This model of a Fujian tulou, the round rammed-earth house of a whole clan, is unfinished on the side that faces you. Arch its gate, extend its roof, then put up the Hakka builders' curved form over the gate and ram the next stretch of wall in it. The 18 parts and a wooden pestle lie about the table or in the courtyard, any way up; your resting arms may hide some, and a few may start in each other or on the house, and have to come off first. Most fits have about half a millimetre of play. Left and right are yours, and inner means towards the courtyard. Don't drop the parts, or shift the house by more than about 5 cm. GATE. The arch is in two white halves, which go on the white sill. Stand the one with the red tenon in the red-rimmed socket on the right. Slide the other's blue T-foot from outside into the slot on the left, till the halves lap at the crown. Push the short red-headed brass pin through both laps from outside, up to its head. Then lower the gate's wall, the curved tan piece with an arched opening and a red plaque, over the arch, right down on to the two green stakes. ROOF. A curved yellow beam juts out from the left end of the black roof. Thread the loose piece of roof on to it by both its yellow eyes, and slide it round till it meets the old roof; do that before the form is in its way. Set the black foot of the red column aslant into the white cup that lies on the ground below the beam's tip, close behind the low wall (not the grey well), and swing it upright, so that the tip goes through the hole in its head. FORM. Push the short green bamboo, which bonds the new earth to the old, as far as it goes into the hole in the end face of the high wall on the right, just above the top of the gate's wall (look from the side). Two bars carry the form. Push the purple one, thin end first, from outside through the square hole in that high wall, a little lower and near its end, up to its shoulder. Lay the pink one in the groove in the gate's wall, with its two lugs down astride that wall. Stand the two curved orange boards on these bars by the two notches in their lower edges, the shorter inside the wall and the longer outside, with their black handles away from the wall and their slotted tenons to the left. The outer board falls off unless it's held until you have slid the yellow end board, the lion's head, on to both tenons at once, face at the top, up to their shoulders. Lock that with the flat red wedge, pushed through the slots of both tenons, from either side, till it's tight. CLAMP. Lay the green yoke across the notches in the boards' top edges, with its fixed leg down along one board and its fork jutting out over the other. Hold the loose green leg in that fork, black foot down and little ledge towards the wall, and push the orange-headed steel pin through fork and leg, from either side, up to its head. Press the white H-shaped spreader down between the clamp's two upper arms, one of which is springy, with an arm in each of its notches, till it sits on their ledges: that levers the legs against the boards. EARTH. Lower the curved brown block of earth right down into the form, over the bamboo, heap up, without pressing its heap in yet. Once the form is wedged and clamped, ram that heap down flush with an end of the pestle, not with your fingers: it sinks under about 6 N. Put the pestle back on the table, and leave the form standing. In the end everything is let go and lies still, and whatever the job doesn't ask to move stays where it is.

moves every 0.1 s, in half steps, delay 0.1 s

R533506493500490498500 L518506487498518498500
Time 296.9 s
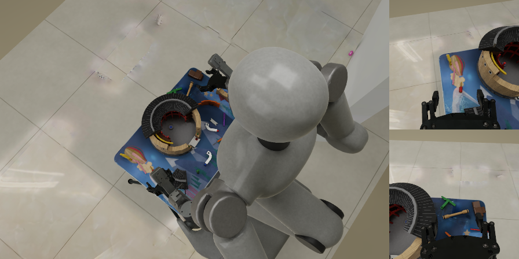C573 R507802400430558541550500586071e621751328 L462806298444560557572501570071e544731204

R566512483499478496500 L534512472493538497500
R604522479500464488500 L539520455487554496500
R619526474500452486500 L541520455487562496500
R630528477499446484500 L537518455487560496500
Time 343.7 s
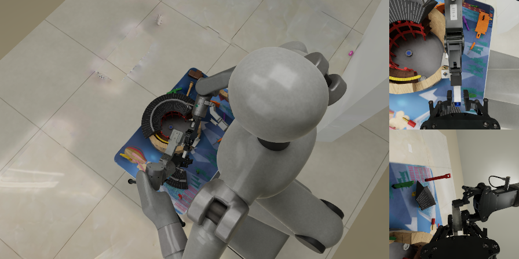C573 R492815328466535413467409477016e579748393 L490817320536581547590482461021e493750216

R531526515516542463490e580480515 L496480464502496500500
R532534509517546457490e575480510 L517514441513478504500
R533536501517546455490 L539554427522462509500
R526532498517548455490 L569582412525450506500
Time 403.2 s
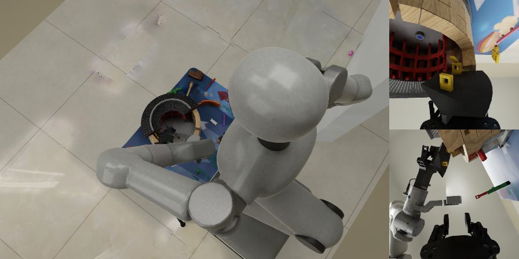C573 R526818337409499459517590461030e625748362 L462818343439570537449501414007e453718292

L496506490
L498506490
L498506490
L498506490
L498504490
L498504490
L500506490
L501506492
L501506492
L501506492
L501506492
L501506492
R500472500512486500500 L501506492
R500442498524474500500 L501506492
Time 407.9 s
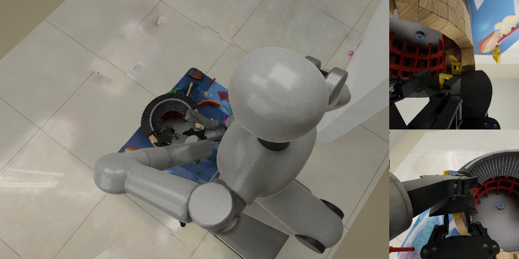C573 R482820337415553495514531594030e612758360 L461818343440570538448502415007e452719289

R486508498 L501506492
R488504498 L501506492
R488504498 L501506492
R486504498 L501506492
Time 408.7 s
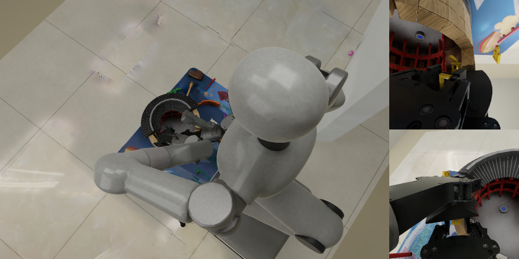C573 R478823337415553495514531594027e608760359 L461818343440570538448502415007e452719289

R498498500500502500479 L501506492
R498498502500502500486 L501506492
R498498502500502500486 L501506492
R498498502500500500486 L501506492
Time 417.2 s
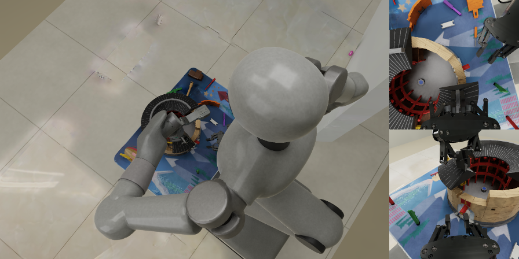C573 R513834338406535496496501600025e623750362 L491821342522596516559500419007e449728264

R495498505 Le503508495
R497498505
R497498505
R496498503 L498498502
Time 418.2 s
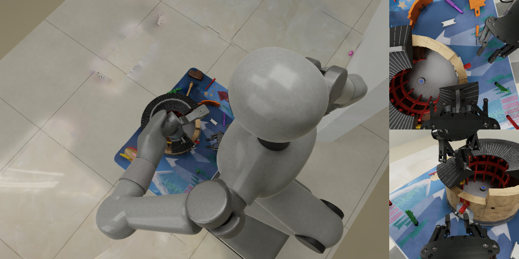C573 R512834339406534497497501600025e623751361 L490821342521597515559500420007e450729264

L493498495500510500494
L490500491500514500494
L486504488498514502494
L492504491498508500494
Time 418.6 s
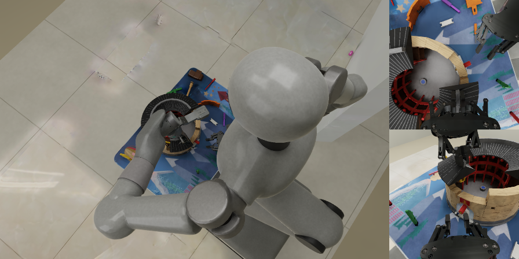C573 R512834339406534497497501600025e623751361 L489820342522596515554500416007e449727264

L493502493498510500494
L491502493500514500494
L487502494500514502494
L489502496500508502494
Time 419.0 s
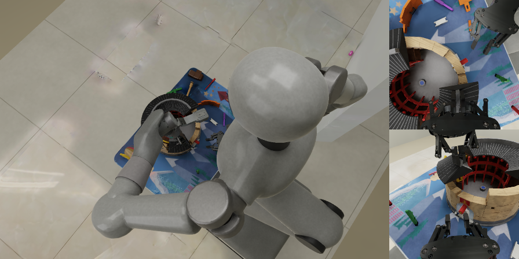C573 R512834339406534497497501600025e623751361 L488820341524596512547499412007e448726265

L492502499
L494502501
L494502501
L496502501
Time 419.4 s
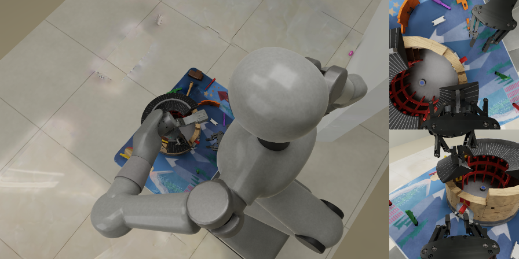C573 R512834339406534497497501600025e623751361 L488820340524596512545500411007e448725265

L496502501
hold
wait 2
L491500495500510502506
L485500492500522502500
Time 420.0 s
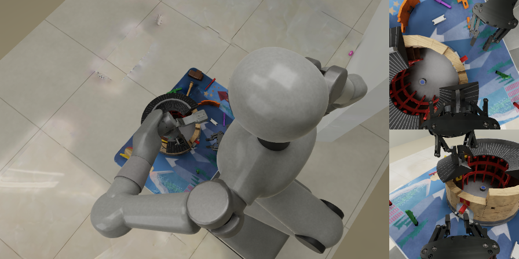C573 R512834339406534497497501600025e623751361 L487821340524597511544500410007e447724265

L476500492500526502500
L477498494500526500500
L485498496500516500500
L488500498500514500500
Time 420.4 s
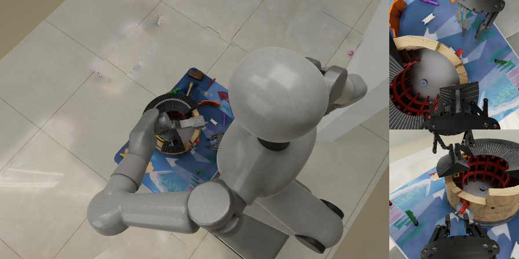C573 R512834339406534497497501600025e623751361 L483821339525597508528501404007e446721266

L489500496498516500500
L485500496498516500500
L491498497500510500500
L494500499500508500500
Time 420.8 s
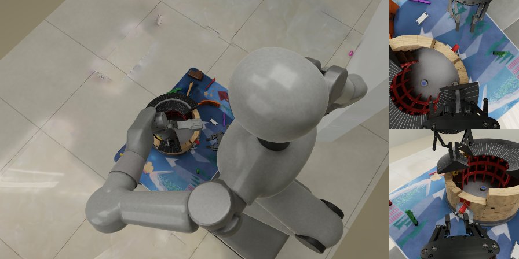C573 R512834339406534497497501600025e623751361 L481821338525597505518500402007e446720268

L493500497500512500500
L489498498500514500500
L489498498500512500500
L494500499500506500500
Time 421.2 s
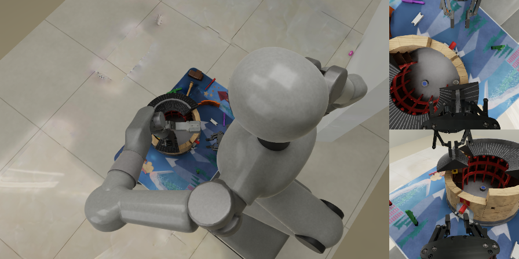C573 R512834339406534497497501600025e623751361 L479821338525597503510501400007e446719269

hold
hold
hold
L500500498500506498500
L496498499500510498500
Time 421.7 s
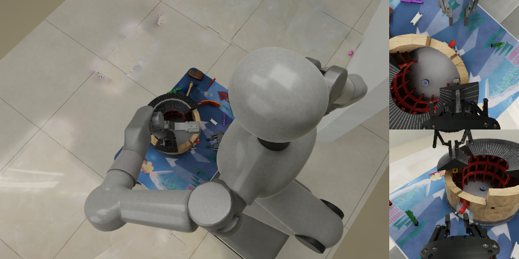C573 R512834339406534497497501600025e623751361 L478821338525597503508501400007e446718269

L494498499500510498500
L492500501500508500500
L492500501500508500500
L492500499500508500500
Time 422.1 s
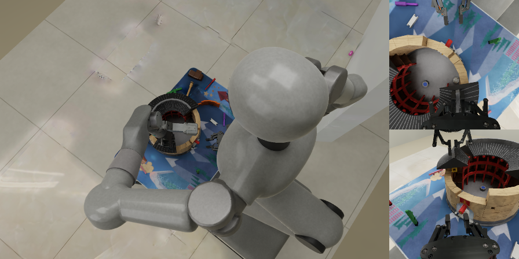C573 R512834339406534497497501600025e623751361 L477821337527596501500501400007e446718270

L494500501
hold
hold
hold
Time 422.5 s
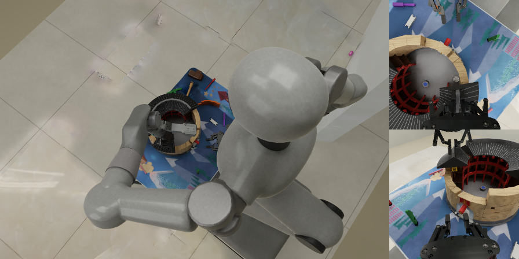C573 R512834339406534497497501600025e623751361 L476821337527596500498501400007e446718270

L500500500500500500514
hold
L500500500500500500509
hold
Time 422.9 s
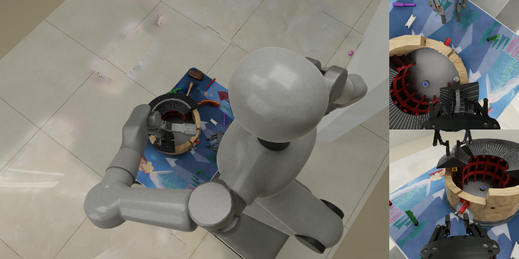C573 R512834339406534497497501600025e623751361 L476821337527596500498501400018e445717270

hold
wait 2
R515492520 L502478502499498508500
R529484538 L504458501500496514500
R538480546 L519468503502494524487
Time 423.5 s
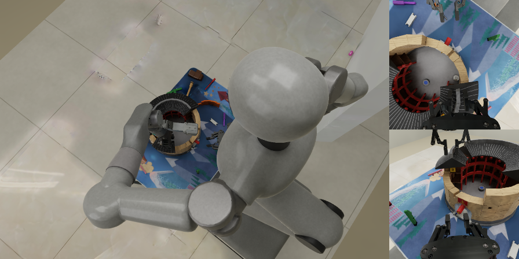C573 R514833342406534497497501600025e624750363 L477818338523597500499501400019e445717271

R539480542 L531490503503490532487
R532484535 L539508502501494530492
R525488526 L533516501501494528500
R514492512 L522524498501492528500
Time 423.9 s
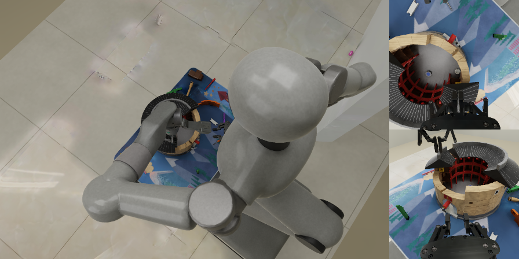C573 R520830350406534497497501600025e628744368 L480816339501600503506503400003e446715275

R507498503 L517528495501494528500
L510538496501492532500
L508544497502490534500
L501546494501492528500
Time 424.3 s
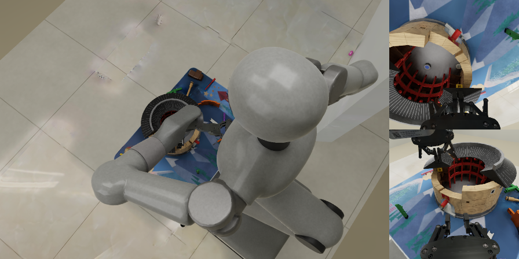C573 R521829351406534497497500600025e629743369 L481822339477597504512507401003e451720285

L493544493499496520500
L493528495498498511500
L499512496
hold
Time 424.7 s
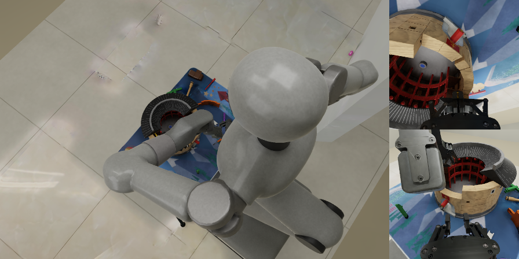C573 R521829351406534497497501600025e629743369 L481829339465594503514508401003e456724292

L501502496
L501502496
L501502496
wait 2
L493500497500510500500
L485500496500518500500
L477498498500522500500
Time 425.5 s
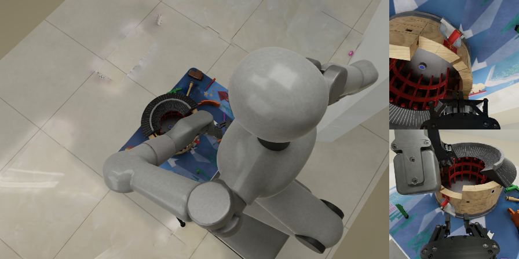C573 R522829351406534497497501600025e629743369 L480829338466594504509508401003e455724291

L478498500502522500500
L476498500502522502500
L476498500500522502500
L484498501500512502500e491496483
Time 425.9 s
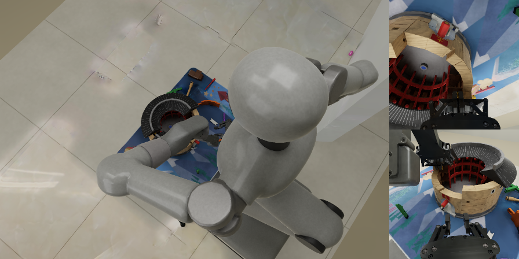C573 R522829351406534497497501600025e629743369 L477829338467594510493508401003e452721289

L484498501500510502500e491500481
L492498501500512498500
L488496504502514498500
L485498505502514500500
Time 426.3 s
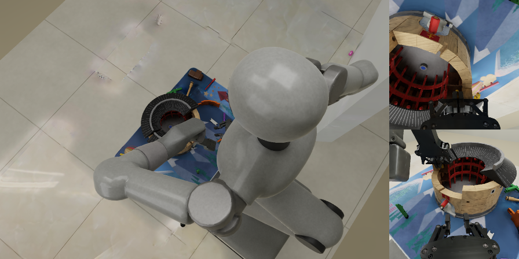C573 R522829351406534497497501600025e629743369 L475829337467594512485507401003e451720286

L484498503500514502500
L485498505500514502500
L488498504500508500500
L492498501e496504487
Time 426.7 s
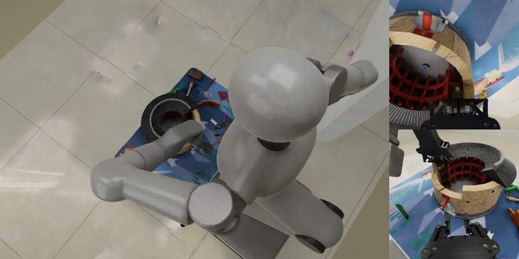C573 R522829351406534497497501600025e629743369 L472829338469594516474508404003e450718285

L494498501e498506488
L494498503
L495496505
L495496505
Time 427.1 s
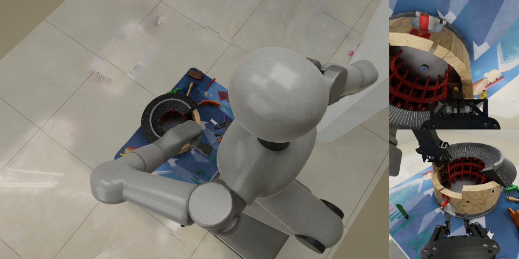C573 R522829351406534497497501600025e629743369 L472829338469594515474507404002e449718283

L495496505
L497498505
L497498505
L497498505
L498498502
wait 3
L507486493503494493500
L514472484506488485500
R485496470503492493500 L505468469511476468500
R468492440508484489500 L495466458513468455500
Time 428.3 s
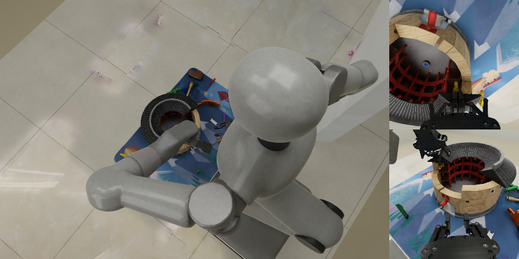C573 R521830350407535496496500600025e628743369 L472825337475595517481513403002e447716276

R451486413511472482500 L482476450514460449500
R441484402512466476500 L484488450517458444500
R432476396514458473500 L481504448517458443500
R432476394515454469500 L480514451515456445500
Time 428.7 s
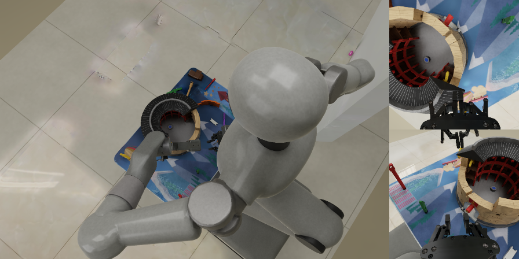C573 R513829332417552481474494596025e625745371 L469820329506596527515525405002e445714249

R428472396517454469500 L481524457515456445500
R428472394517452471500e396568487 L485532458517458444500
R424472395518454473500e365570482 L485540460515458445500
R424474397516456473500 L488546461515458445500
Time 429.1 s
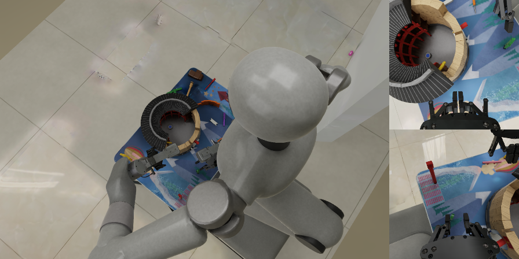C573 R502827310443574464442494581025e608755370 L465824321532584544553523418002e449717234

R427478402515462477500 L488550465514460447500e527558492
R431486412513468482500 L493552467512462451500e529568505
R448506431508478489500 L500550474512470460500
R458522452507488495500 L502548473509478466500
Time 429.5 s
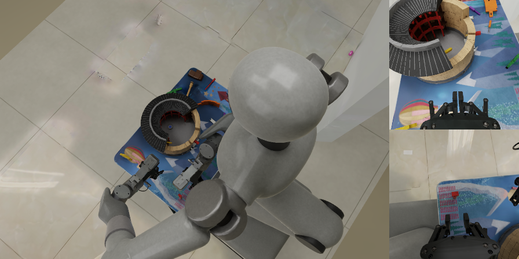C573 R490824291467585459423500564025e579763365 L460832316543564564579508439002e454726233

R482520477504496497500 L506528487503488481500
R492504491 L509514494499496494500
L511500502
R498502502 L509500503
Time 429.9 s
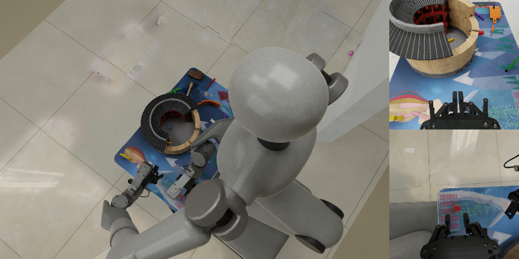C573 R487826286469586460421500561025e570763362 L460837313544558568584500446002e456732235

R498502502 L509500503
L511500502
L508500501
L506500501
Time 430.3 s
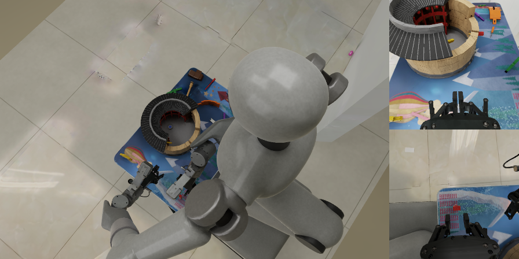C573 R487827286469586460421500561025e570763362 L460837313544558569584500446002e456733235

hold
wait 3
R495514495
R490524491
R492526489
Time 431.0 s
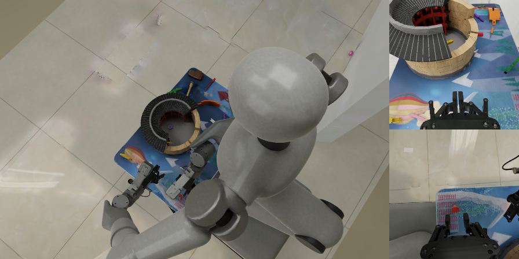C573 R486828286469586460421500561025e570763361 L461837314545557569584500446002e456733235

R496520490
R498516490
R499516492
R499514492
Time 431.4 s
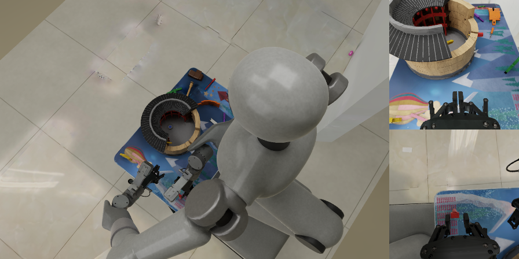C573 R484832285469586460421500561025e568764359 L461837314545557569584500446002e456733235

R501514492
R501512492
R501510494502500498495
R501506496502500498495
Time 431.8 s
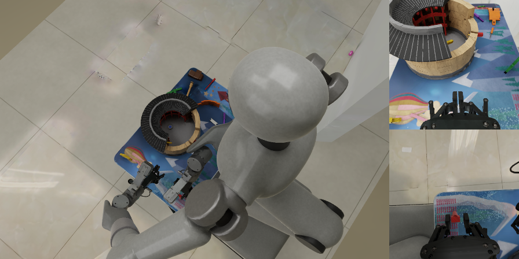C573 R483834284469586460421500561025e568764357 L461837314545557569584500446002e456733235

R501502496500500500477
R502502500500500500479
R502502500500500500486
R504502499500500500486
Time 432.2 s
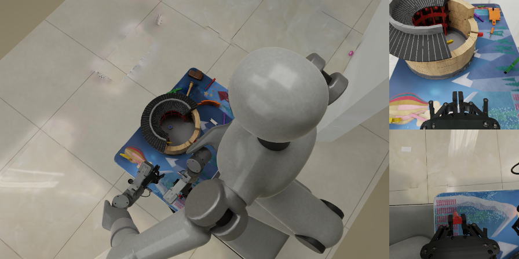C573 R483835283469587461421499561014e567764357 L461837314545557569584500446002e456733235

R504502499500500498486
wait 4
R491480497500504500490
R483460495500506502490
R461440508497514507490
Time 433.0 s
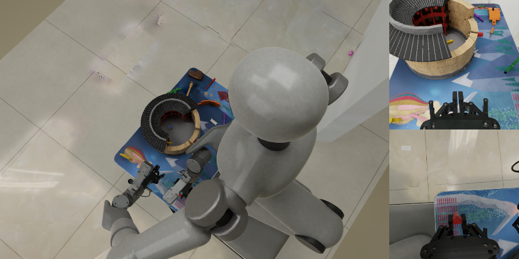C573 R483833283470587462422500562014e567764356 L461837314545557569584500446002e456733235

R452436526495520507490
R476442567495528507490
R506450598497532507490
R527458613497538507490
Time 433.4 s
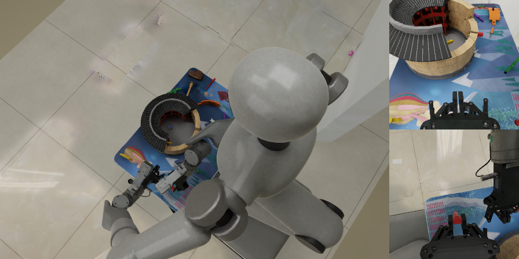C573 R477822292460585466432498574014e572764357 L461837314545557569584500446002e456733235

R528456611495540509490
R534458610495540509490
R532460610495542509490
R533460612495542509490
